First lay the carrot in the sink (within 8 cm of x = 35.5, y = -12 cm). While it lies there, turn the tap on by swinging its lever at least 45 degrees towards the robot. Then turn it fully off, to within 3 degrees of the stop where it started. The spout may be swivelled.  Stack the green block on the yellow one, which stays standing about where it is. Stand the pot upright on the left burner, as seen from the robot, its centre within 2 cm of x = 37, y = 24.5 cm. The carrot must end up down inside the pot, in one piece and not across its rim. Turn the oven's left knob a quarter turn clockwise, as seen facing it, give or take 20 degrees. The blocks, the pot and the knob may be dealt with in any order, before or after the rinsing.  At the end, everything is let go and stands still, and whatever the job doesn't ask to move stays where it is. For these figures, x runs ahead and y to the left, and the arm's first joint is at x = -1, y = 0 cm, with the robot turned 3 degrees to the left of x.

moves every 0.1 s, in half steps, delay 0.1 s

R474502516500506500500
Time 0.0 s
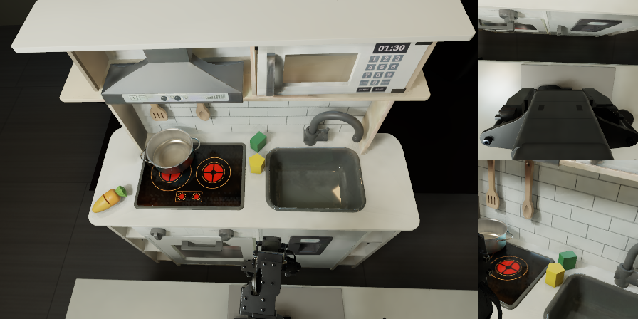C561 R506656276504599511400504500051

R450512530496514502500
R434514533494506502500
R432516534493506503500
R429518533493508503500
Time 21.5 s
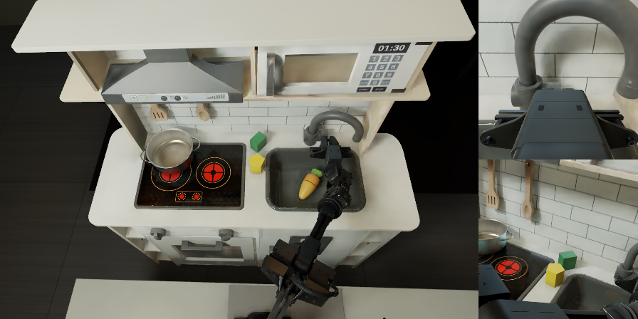C561 R546674360505524597400500505008

R501508493
R501508493
R502506495
R501504497
hold
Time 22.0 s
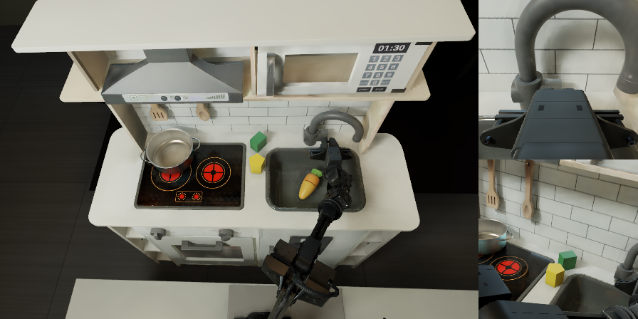C561 R546675359504525597400500504008

hold
R499478507493500499500
R498456516485500496500
R500460526482500494500
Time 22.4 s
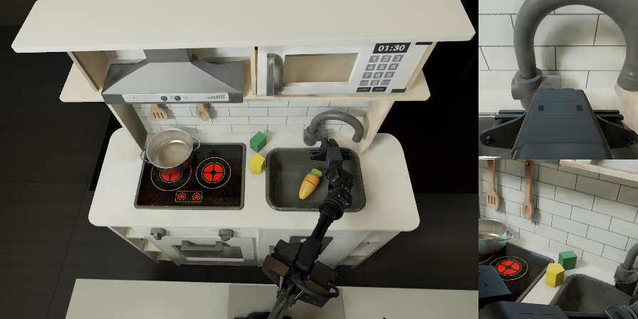C561 R546676359503531595400499503008

R501472528481500497500
R499476533483500496500
R498474536489500496500
R496484530490500498500
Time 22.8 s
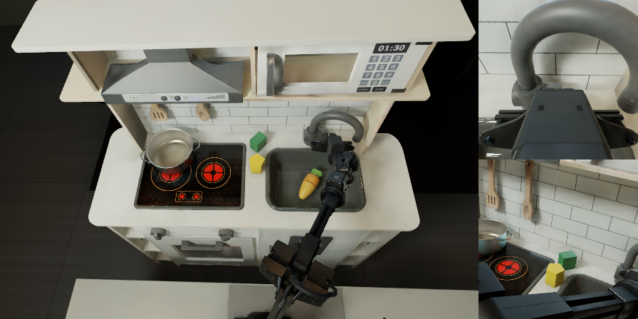C561 R546673361502546589400500502008

R496490521
R495492519
R499494522
R498494525500500500500
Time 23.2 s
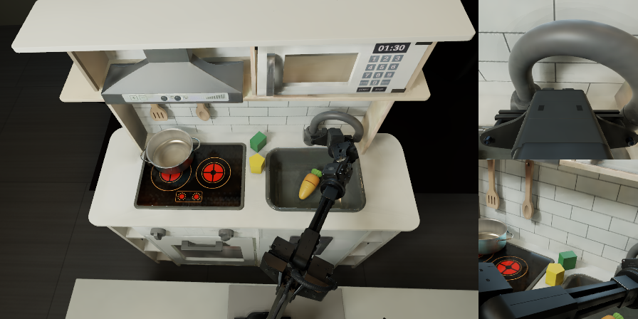C561 R547671364502550587400500502008

R496496526
R496498521499500498500
R498496516
R497496514
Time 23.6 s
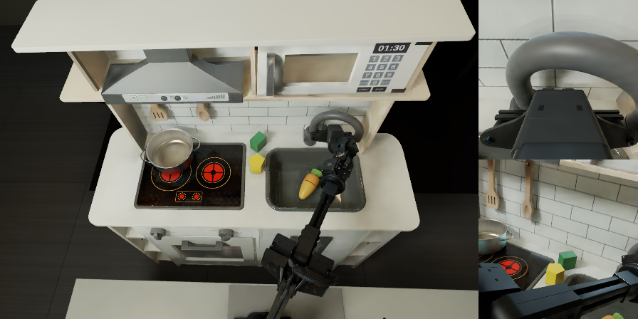C561 R547671366502552585400500503008

R496498515
R497494514
R497496514
R496494515
R497496514
R496498515
R496494515
R496494515504500498514
R496496515504500498514
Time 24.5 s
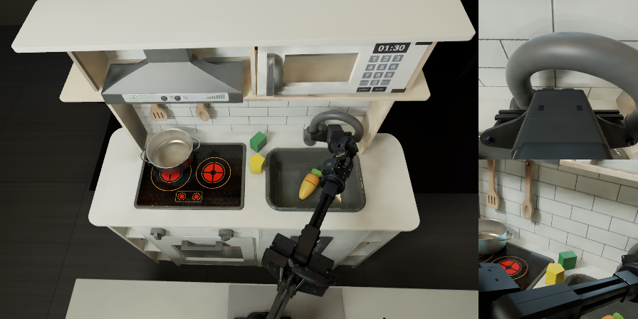C561 R547671366502552585400500503011

R497494512504500498508
R496494506
R497494503
R497496503
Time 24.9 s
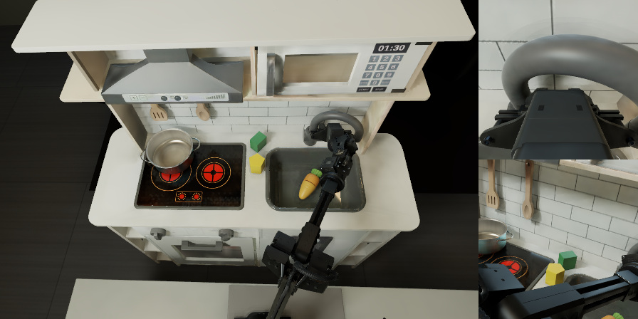C561 R547672367503552586400500503021

R501480476
R500468450501502502500
R486456441498508501525
R468456442494514501525
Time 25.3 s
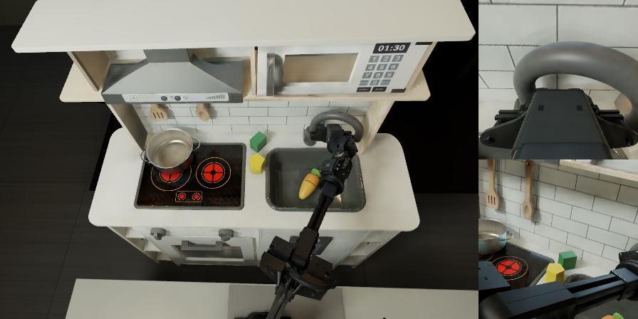C561 R546668363504551586400501505027

R467468460496510500513
R450480485494514501500
R439494496488524503500
R446496501491512499500
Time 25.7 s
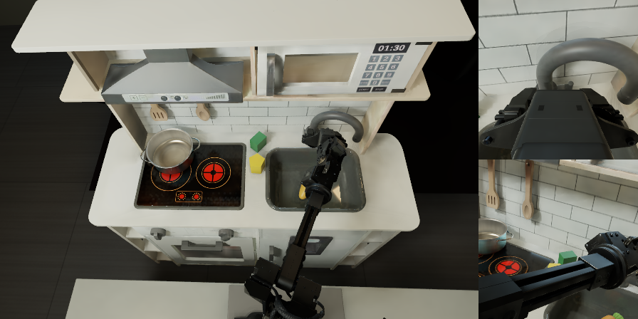C561 R539664357514557581402498519045

R441498506490512502500
R439506505483524505500
R450504504487512501500
R441502506489512500500
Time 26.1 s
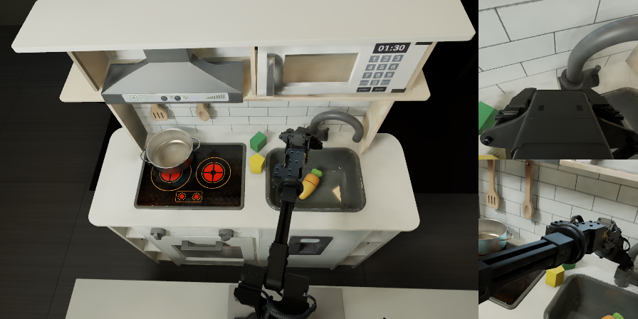C561 R527665358523565573405498531045

R437510501483526505500
R451506503486516504500
R445510504486514502500
R446512501484524503500
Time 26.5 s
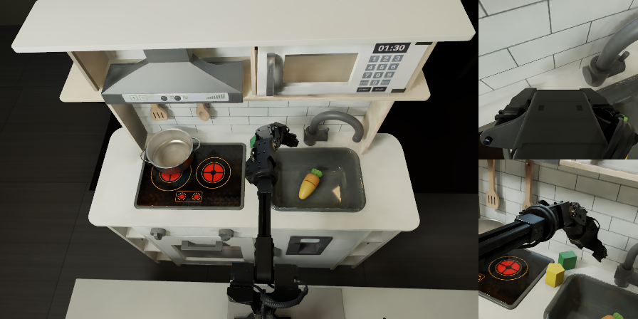C561 R516665359530571564410498544045

R453510503488516503500
R457510501490512502500
R467510499487516501500
R470508500490514502500
